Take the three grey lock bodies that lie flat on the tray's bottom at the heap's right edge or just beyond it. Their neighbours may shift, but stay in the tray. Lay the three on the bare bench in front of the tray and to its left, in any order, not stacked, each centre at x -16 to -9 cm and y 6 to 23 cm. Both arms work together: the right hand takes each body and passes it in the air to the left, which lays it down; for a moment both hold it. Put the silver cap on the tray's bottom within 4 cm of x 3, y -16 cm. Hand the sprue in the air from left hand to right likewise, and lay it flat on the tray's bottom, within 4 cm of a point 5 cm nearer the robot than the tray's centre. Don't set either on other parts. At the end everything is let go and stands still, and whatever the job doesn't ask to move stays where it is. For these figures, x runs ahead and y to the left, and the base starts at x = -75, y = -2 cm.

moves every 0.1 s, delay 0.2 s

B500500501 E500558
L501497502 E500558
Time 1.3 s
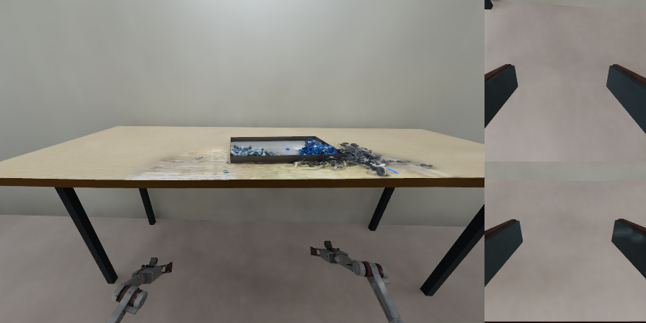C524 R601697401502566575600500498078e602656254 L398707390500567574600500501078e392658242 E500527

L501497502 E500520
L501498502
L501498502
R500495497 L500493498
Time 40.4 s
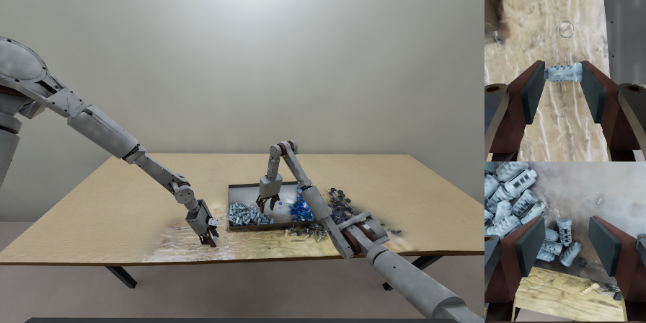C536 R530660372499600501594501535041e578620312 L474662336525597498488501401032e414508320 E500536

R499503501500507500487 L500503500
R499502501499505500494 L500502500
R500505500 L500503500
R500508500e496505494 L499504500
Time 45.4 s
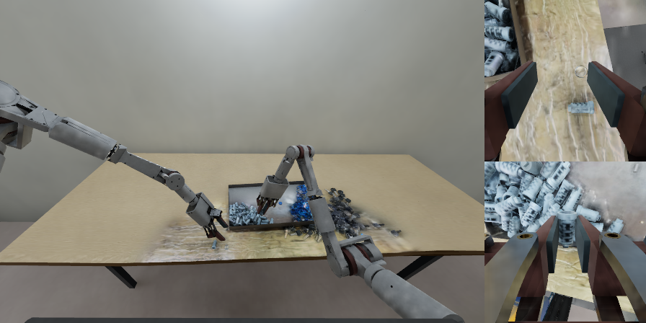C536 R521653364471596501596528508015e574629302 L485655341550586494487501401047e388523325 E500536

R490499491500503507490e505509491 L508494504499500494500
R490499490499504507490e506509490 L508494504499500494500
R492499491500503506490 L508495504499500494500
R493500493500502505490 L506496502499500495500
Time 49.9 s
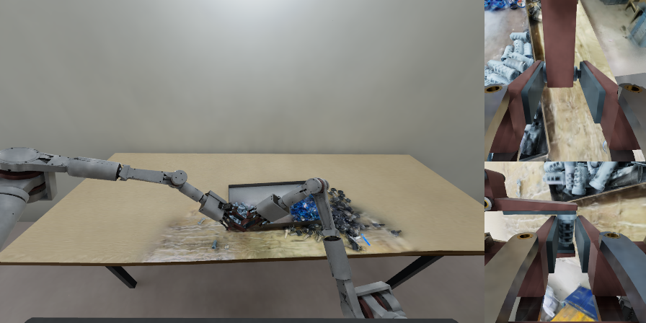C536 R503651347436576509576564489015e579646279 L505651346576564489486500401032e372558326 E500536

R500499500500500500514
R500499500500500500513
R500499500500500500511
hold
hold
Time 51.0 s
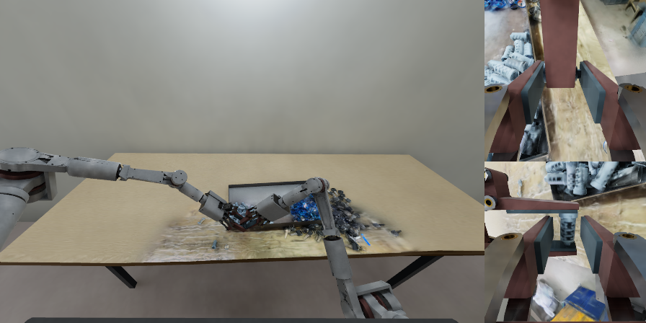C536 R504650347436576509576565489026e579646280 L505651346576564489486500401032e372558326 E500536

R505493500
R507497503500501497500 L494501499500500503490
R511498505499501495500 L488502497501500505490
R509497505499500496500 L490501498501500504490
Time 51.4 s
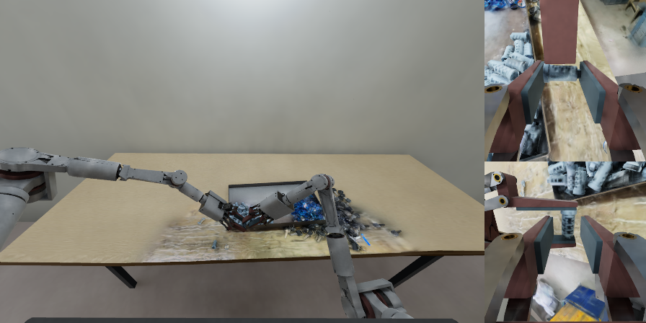C536 R507646347437577510576564489026e580645282 L504652346576565489486500401032e372557327 E500536

R508500505499501495506 L490502498500500505490
R509502507499501493506 L488503497501500506490
R509502507499501492500 L487503496502500506490
R509503507499501492500 L486503496501500506490
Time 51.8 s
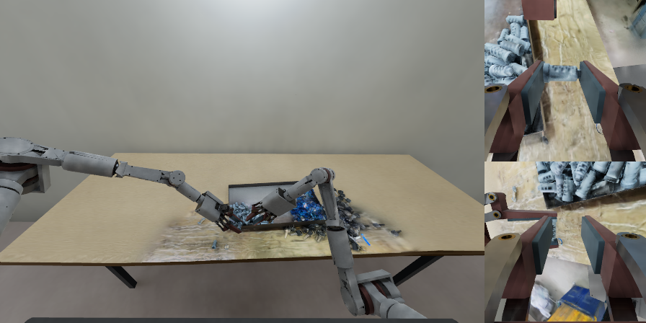C536 R511646349444583509582556487031e581642287 L499653345570571490487500401032e373550327 E500536

R506502506499500494500 L489501498500500505490
R506502506499501494505 L490502498501500504490
R508503506499501493505 L488503497501500505490
R508502507499500493500 L486503497501500506490
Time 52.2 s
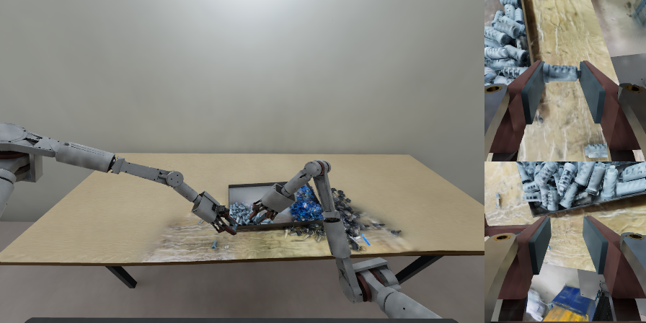C536 R514648352453588508586548485032e582638292 L494654344565576491487500401032e375542326 E500536

R508502507499501493500 L487502497501500506490
R508503507499501493500 L487502497501500506490
R508503506499501493505 L487503497501499506490
R509502506498501493505 L487503497501499506490
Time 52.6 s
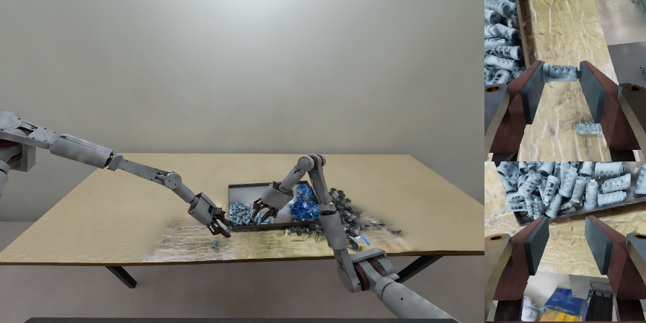C536 R518649354462592507591538483035e582635297 L488656342558581492487500401032e379534326 E500536

R508502507498500493500 L487503497501500506490
R508502507499501493500 L486502497501500506490
R508503506499501493500 L487502497501500506490
R508503507499500493505 L487503497501500506490
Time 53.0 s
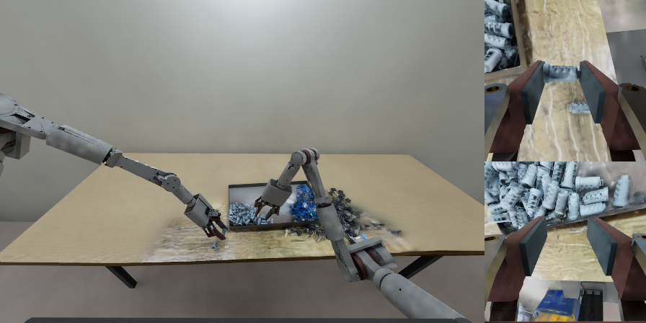C536 R522651357473596505594527481039e582631302 L483657341551586494488500401032e384526325 E500536

R508502507499501493505 L487503497501500506490
R508502507499501493500 L487503497501500506490
R508503507499500493500 L487502497501500506490
R509503506499501493500 L486502497501500506490
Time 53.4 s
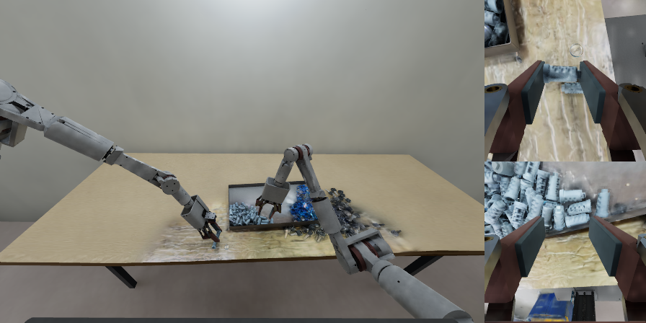C536 R526653360484599503596517479043e581627305 L477659339543590495488500401032e390519324 E500536

R505501503499501496500 L493501499501500503490
R504502504499500498500 L495501499500500502490
R507504505499500498500 L492502498500500503490
R508504505500500497500 L492501498501500504490
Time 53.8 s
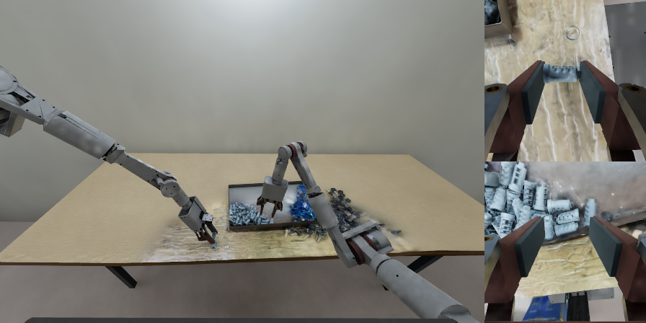C536 R529654362492600502597508478043e581625308 L473660339537593496488500401032e395514323 E500536

R507503505500500497500e496499500 L493501498500500504490
R506503504e495499499 L494501499
R504503503499500498500 L495501499501500502490
R504502503 L495501499e514491497
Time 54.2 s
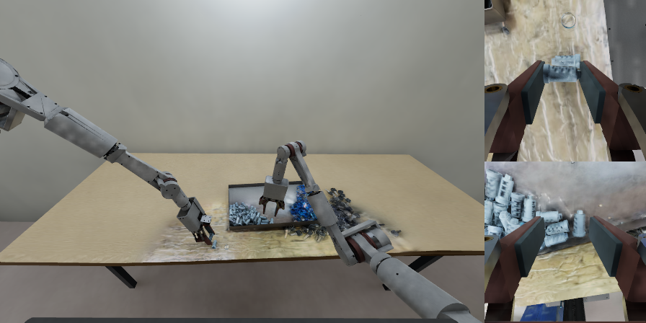C536 R532655365496600502597504478043e581624309 L470661337532595496488500401032e399511322 E500536

R504502503500500498500 L495501498500500502490
R504502503 L495500499500499503490
R503501501 L497500500
R503501501 L498500500
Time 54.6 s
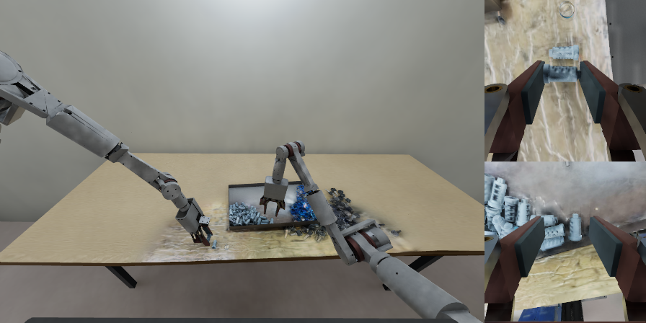C536 R534657365499600501597501477043e581623309 L468661337529596497489500401032e402509321 E500536

R503502502 L498500499
R503502502e496501498 L497500499500500501490
R503502502e495501498 L497500499
R503503501 L498500500500500502490
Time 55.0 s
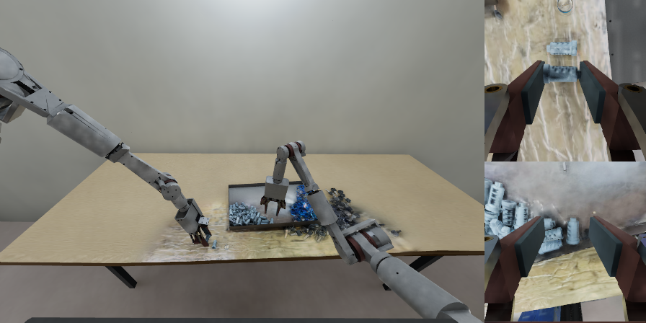C536 R536657367499600501597501477043e581624309 L467661337528596497489500401032e404508320 E500536

R503502502 L498501499
R503502502 L497500499
R503502502 L497500499501500501490
R504502502 L497500500e509496498
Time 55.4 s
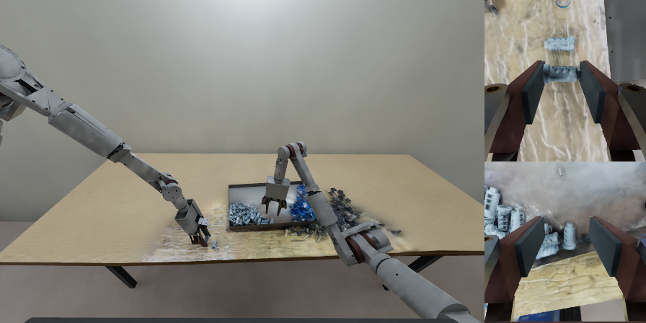C536 R536658367499600501597501478043e581624309 L466662336526596497489500401032e406508320 E500536

R503502502 L498500500500500501490
hold
hold
hold
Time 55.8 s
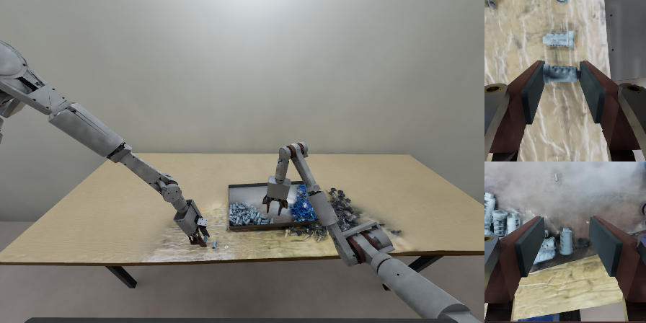C536 R537659368499600501597501478043e582624309 L465662336525597498489501401032e408507319 E500536

hold
R501502500500500500491 L499501500
R501503499500500500491
R500504499499500500481 L500502499
R500505499499500500486 L500502499
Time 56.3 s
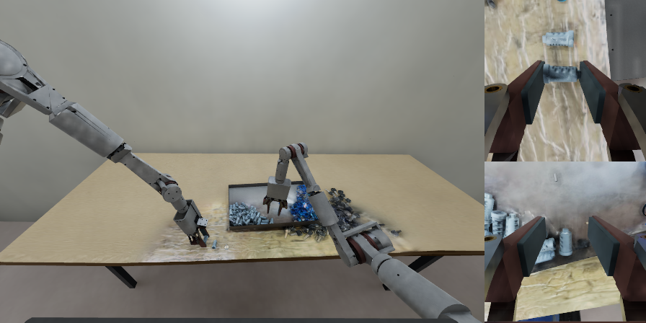C536 R538660368499600501597501478038e582624308 L465662336525597498489500401032e408507319 E500536

R500507499500500499492 L500502500
R500509500 L500503500
R500510500 L500503500
R500510499 L500503500
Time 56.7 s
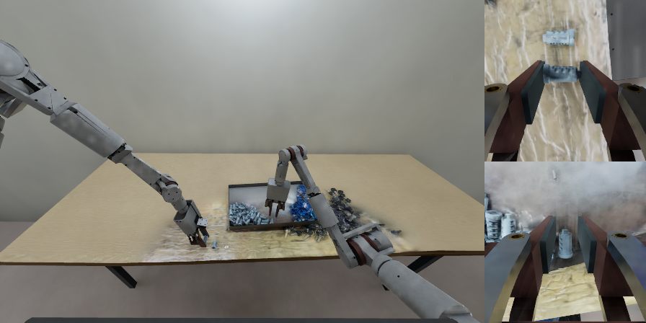C536 R537662368499600501597501478021e582625308 L465663336525597498489501401032e408507320 E500536

R500508499e496505494 L500503500
R500506500e495504494 L500504500
R498503497 L500504500
R498501493 L499503500
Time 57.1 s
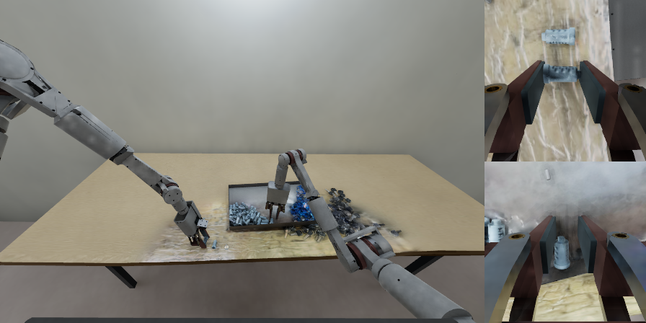C536 R538667368500600501597500477021e582627306 L465664336525597498489501401032e409508320 E500536

R499500495 L500502500
R499500497 L500502500
R500500499500500500488 L500502500
R500499500500500500488 L500502500
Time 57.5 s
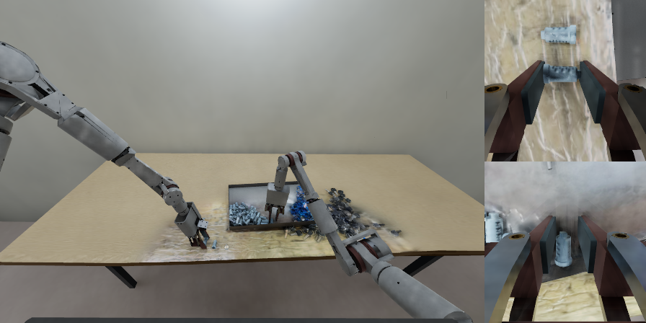C536 R538667367500600501597500478021e581628304 L464666336525597498489501401032e409509321 E500536

R503499500500500500493 L500502500
R506499501 L499502500
R507499502
R507499502 L500501500
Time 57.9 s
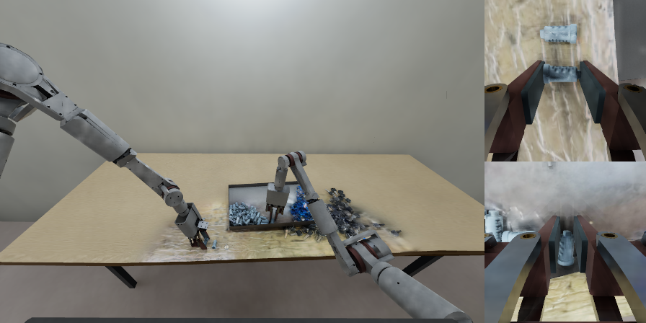C536 R538667366500600501597500478013e581629304 L464667336525597498489501401032e410510321 E500536

R504499501500500500516
R501499500500500500516 L500501500
R499501495500500500511
R499501491 L500501500
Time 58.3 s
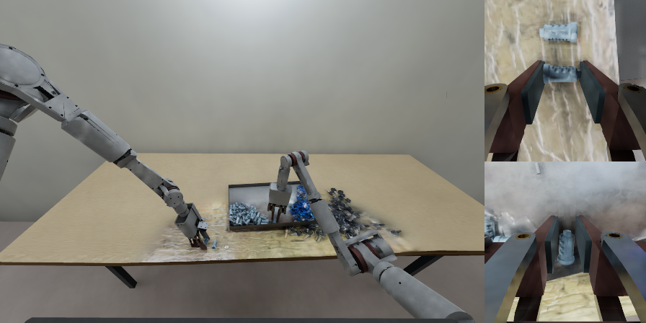C536 R540667367500600501597500477021e583629304 L464667336525597498489500401032e410510321 E500536

R499501490
R498500490 L500501500
R499500493
R499500497 L500501500
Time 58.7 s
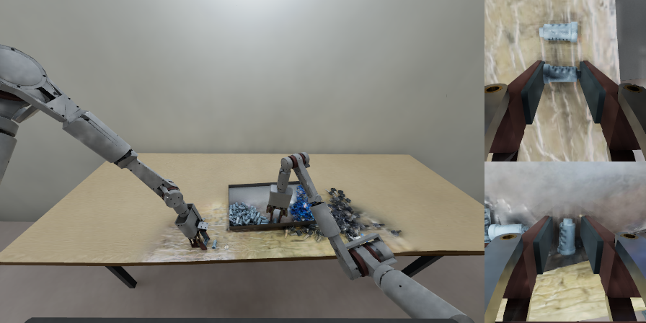C536 R540667363500600501598500478027e583630303 L464668336525597498489500401032e410510322 E500536

R500500499500501500473 L500501500500500500518
R500500500500500500473 L500500500500500500518
R500500500500500500485 L500499500500500500515
R500500500500500500486
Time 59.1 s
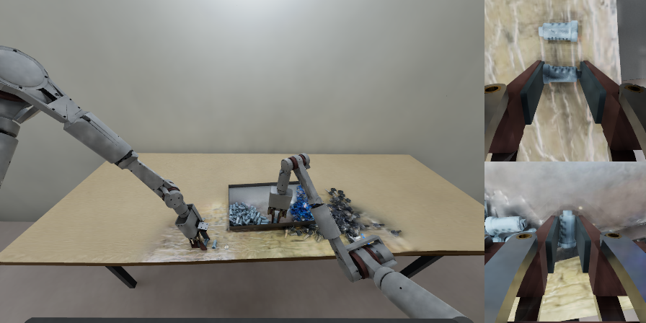C536 R539667362500600501597501477015e583631302 L464668336525597498489500401039e410511322 E500536

R500499500500500500486
R500500500500500500486
hold
R500493500 L500495500
R500487501 L501490500
R500486502 L501488500
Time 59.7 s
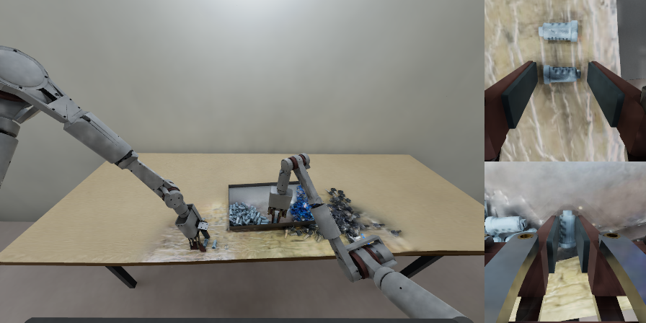C536 R540667362500600500597500477015e583631302 L465668336525597498489500401047e410510321 E500536

R500487502 L501488501
R496488500501500503490 L506489502500500497500
R492488498501500505490 L510491504499501494500
R492489497501500505490e493501497 L511491504499501493500
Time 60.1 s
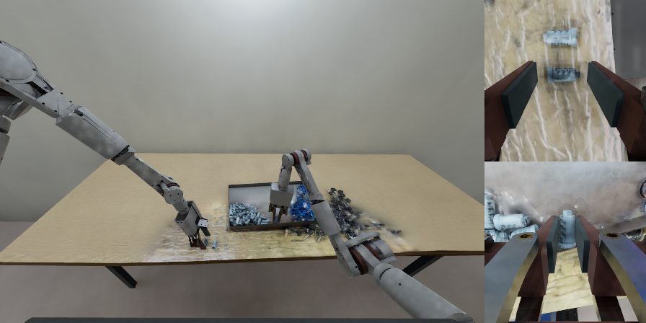C536 R539661362498600501597502478015e582629304 L466663337526596498489501401047e406509321 E500536

R492489497501499504490 L511491504499500493500
R493492498500499503490 L508494503499500495500
R492494497501499505490 L508495503499499496500
R488495495502499507490 L509494503499500495500e485508502
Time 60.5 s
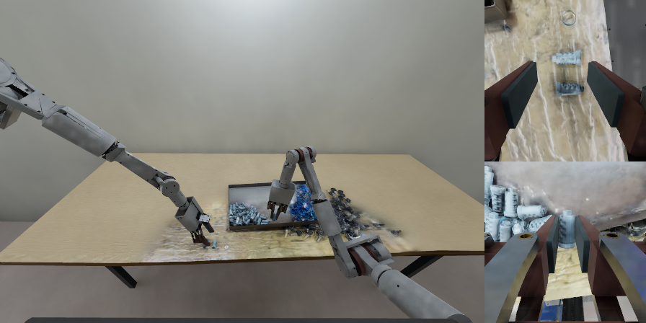C536 R536657361492600502597508478015e580630303 L470660338535594496488501401047e397512321 E500536

R488495495501499506490 L510494504500501494500
R488495495501499506490 L510495504499500494500
R488495495501500507490 L509495503499500494500
R491496495501500505490 L507496503499500495500
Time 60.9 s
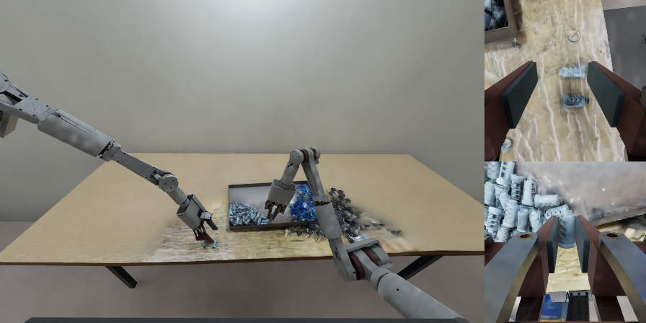C536 R531655359483598504596518480015e579631301 L474657340542590495487501401047e390516322 E500536

R490498496501499505490 L507496503499500496500
R488498496501499506490 L509495503500500495500
R487498495501499506490 L509495503500500495500
R487499495501499506490 L509495503499500495500
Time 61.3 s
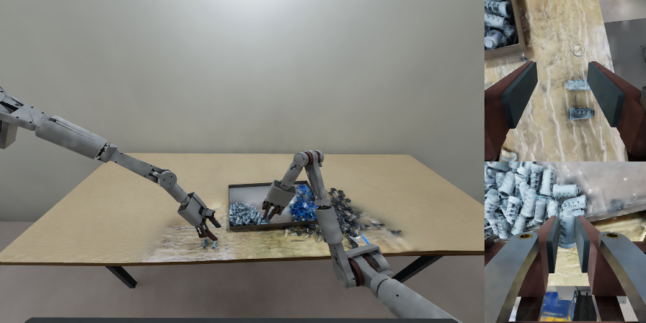C536 R526653357474596505594526481015e578634297 L478656341549587494487501401047e383521323 E500536

R487499495501500506490 L509495503499500494500
R487498495501500506490e503505494 L508495503499500494500
R487498494501499506490e504505494 L508495503499500495500
R488499495501499505490 L509495504499500495500
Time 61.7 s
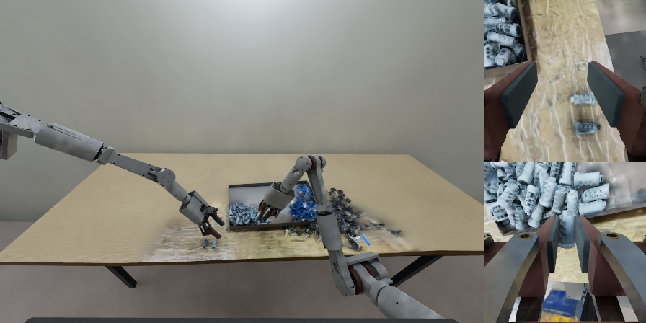C536 R519652355464593506591536483015e576636294 L481654342556583493486501401047e377528323 E500536

R487500495501499505490 L509495503499500495500
R487499495501499506490 L509495503499500495500
R487498495501499506490 L509495503499500495500
R488499495501499506490 L508495503499500495500e486521499
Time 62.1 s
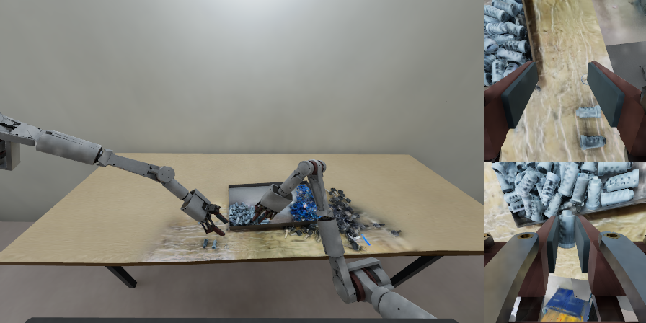C536 R515652353458590507589543484015e576638291 L485652344561579492486501401047e373534324 E500536

R493500496501500504490 L505497502500500497500e489516499
R493500497500500503490e506503497 L505498502500500497500
R491499497500499504490e507503498 L505497501499500496500
R492499497501499503490 L505496502499500496500
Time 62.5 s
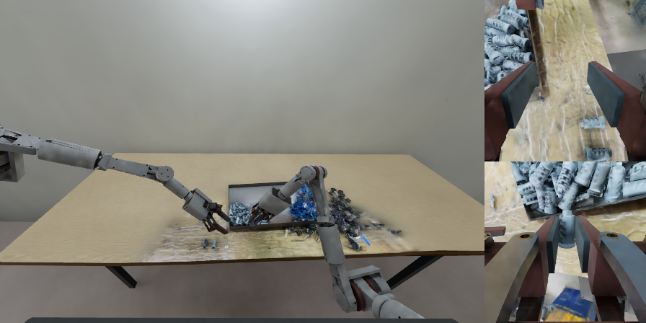C536 R510652351451587508585550485015e576641287 L488650345566575491486501401047e368541323 E500536

R492499497501500503490 L505497502500500497500
R493499497501500504490 L505497502500500497500
R493499497501499503490 L504497501
R494500497500499503490 L504498501499500498500
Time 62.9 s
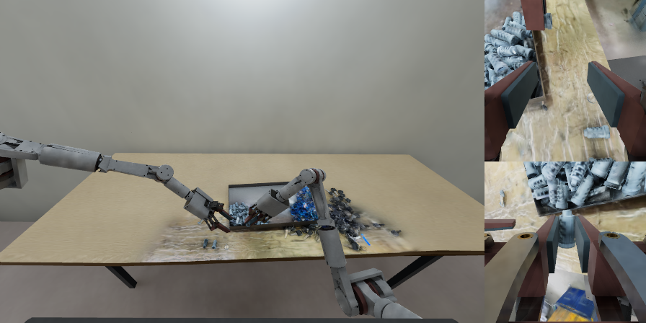C536 R507651350446583509582555486015e576642285 L490649346570571491486501401047e366546323 E500536

R494499498e506502498 L504498501
R495499498500500502490e507502499 L503498501500500498500
R496500498501500502490 L503498501e495510498
R497500498 L503498501499500498500
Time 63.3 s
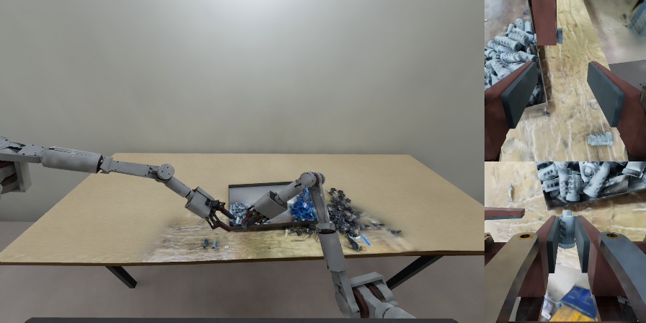C536 R504651349442581509580558487015e577643283 L492648346572569490486501401047e365548323 E500536

R496500498500499502490 L503498501
R495499499 L502498501500499498500
R496500498501500502490 L503498501
R496499498e506503497 L502499501500500499500
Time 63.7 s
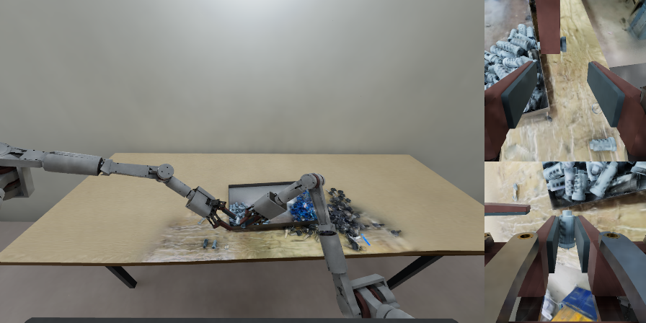C536 R502651349440580509579560488015e577644282 L493648347573567490486501401047e364552323 E500536

R496500498500500502490e507501499 L503498501500501498500
R497500499 L503498501
R496500498500500502490 L503498501499500498500
R496499499 L502498501
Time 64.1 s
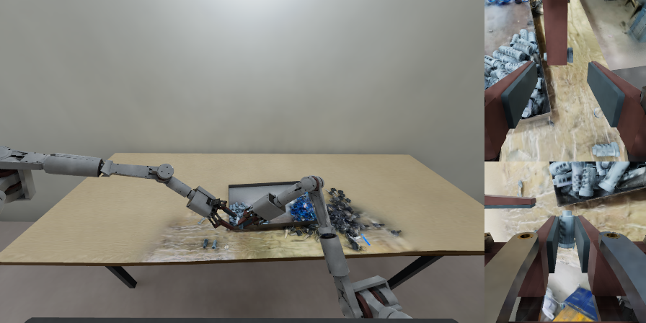C536 R500651348438578510577563489015e578645281 L494647347575565490485501401047e363555322 E500536

hold
hold
hold
hold
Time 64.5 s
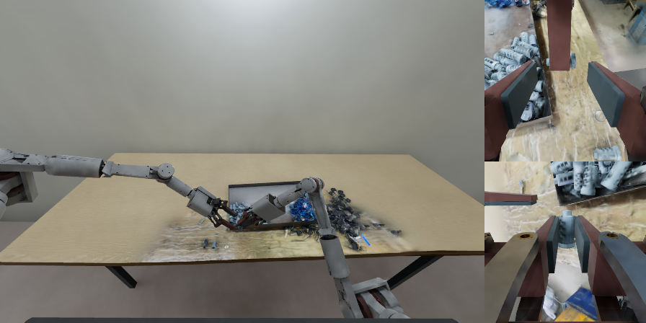C536 R500651348437577510576564488015e578645280 L495647348576564489485501401047e363556322 E500536

L506502499
L511505499
L509506499
L508506499
L509507499
L508506498
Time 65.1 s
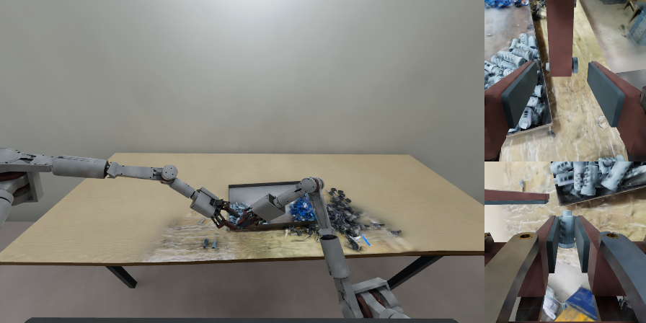C536 R500651348437577510576564488015e578645280 L498648347576564489485501401047e366557324 E500536

Re507500502 L507506498
Re507500502 L504504499500500500460
L501501500500500500460
L500499500500500500464
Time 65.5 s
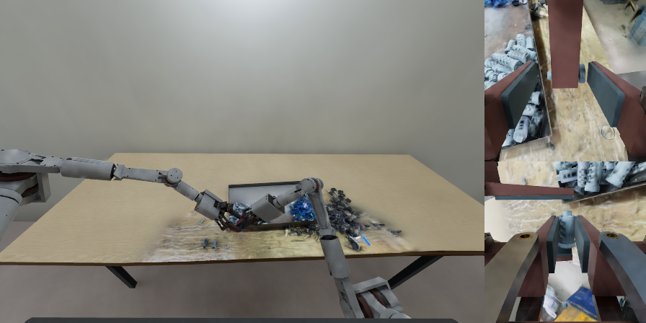C536 R499651347437577510576564489015e579645280 L501651347576564489485500401036e368558325 E500536

L500500500500500500469
L500500500500500500469
L500500500500500500469
R500500500500500501514
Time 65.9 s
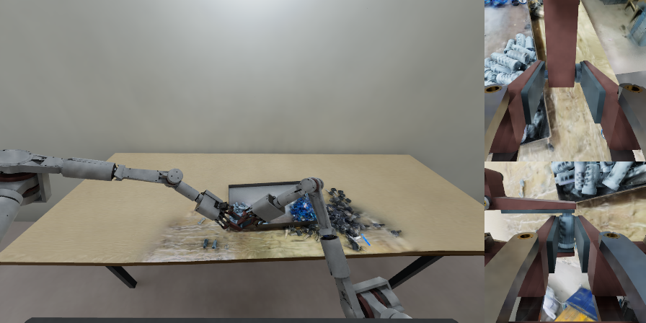C536 R499651348437577510576564489015e580645281 L501651347576564489486500401032e369559325 E500536

R500500499500500501513
R500499499500499500511
hold
hold
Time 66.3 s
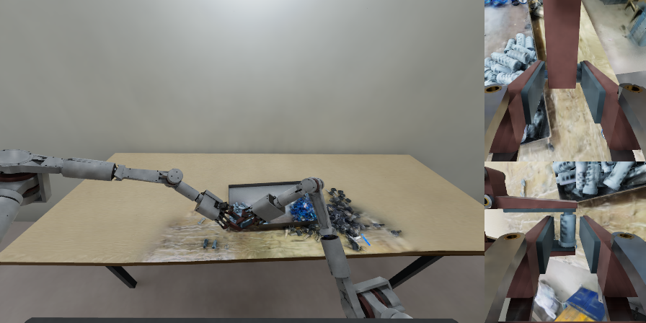C536 R499651347436576510575565489026e580645281 L501651347576564489486500401032e369559325 E500536

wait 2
R503496500
R506492499
R508490499
R509489499
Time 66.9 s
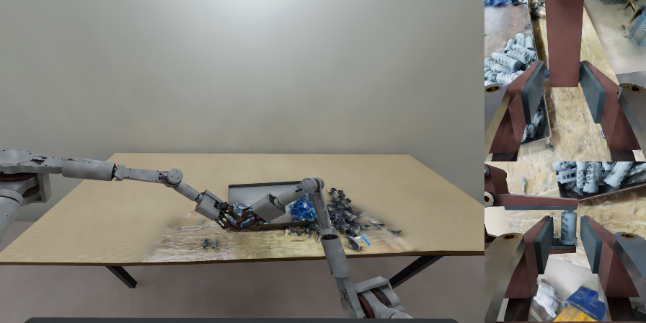C536 R500650347436576509575565489026e580645281 L501651347576564489486500401032e369559325 E500536

R505493500
R501497499500500497500 L494501498500500502490
R500497497500499495500 L488502497501499505490
R499496498500498496500 L488502498501499505490
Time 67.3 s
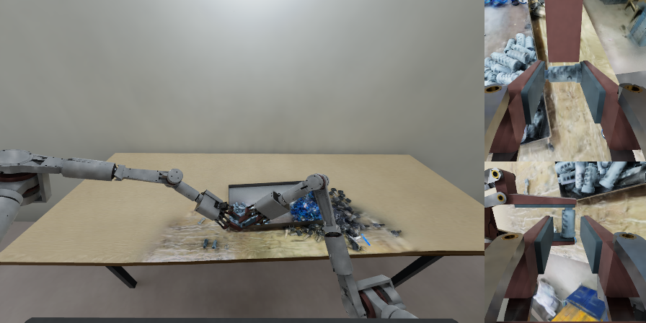C536 R503647347436577509576564489026e581644283 L500652347576564489486500401032e369558325 E500536

R497499498500498495500 L488501498501500505490
R495501497500498494500 L487502497501500505490
R495502497500498494500 L487502497501500505490e500485499
R495502497500498494500 L487502497500500505490
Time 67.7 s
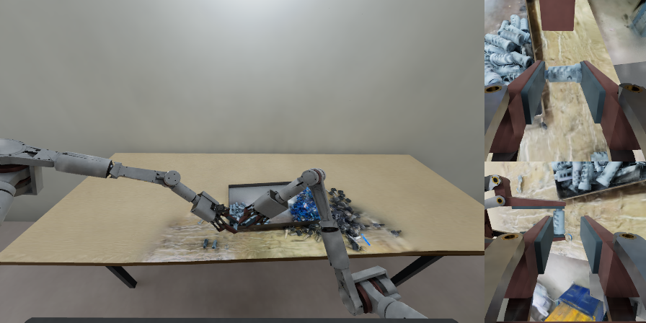C536 R502646346442581508581558491026e580642287 L495653345571570490487500401032e369551325 E500536

R494501497500498494500 L487502497501500505490
R496500498500499496500e502494509 L492501499501500503490
R496501498500498496500e503494509 L491501498500500503490
R497503497500498494500 L488502497500500505490
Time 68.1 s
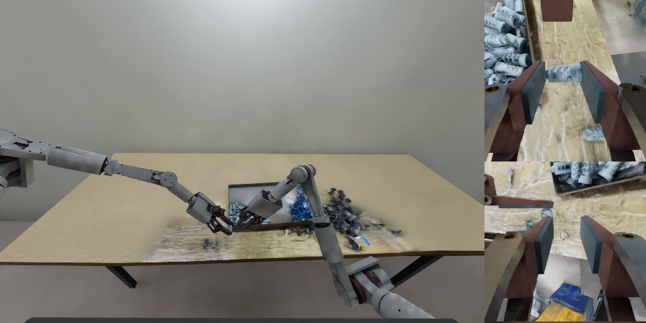C536 R500647344450586506586551493026e577639291 L490654344566575491487500401032e370544325 E500536

R496502497500498494500 L487502497501500506490
R495501497500498494500 L487502498501499505490
R495501497500498494500 L486502497501500505490
R495501498500498495500 L489502497501500504490
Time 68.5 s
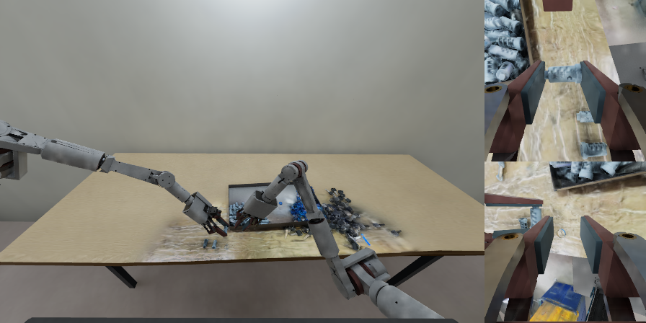C536 R499649343458591505591542495026e576636295 L484656343560580492487500401032e372538324 E500536

R495501498500498495500e500491510 L489502497501500504490
R495502497500498495500e500490512 L487502497500500505490
R496502498500498494500 L487502497500500506490
R496502497500498494500 L487502497501500506490e513480498
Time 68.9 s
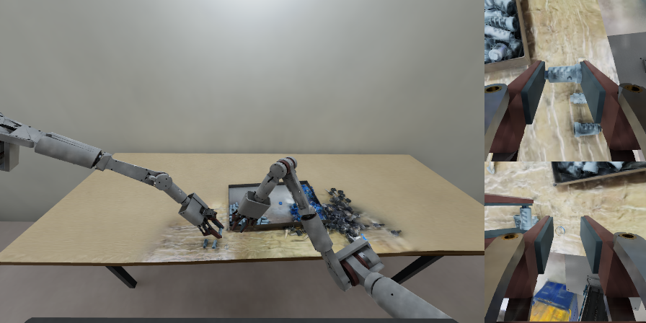C536 R496650341465594503594535498026e573632298 L479657342554584493488500401032e374531324 E500536

R495501497500498494500 L487502497501500505490
R496501497500498495500 L489502498501500504490
R495501497500498495505 L489502498501499504490
R495502497500498494505 L487502497501499505490
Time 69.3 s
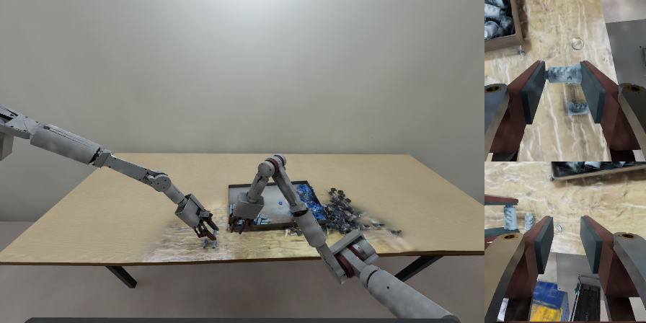C536 R495651340473596502596527501026e570629302 L473658341547588494487500401032e379524323 E500536

R495502497500498494500e494489509 L486502497501500506490
R495502497500498494500e494489509 L486502497500500506490
R496501498500498494500 L487502497500500505490
R495501497500499495500 L489502498501500504490
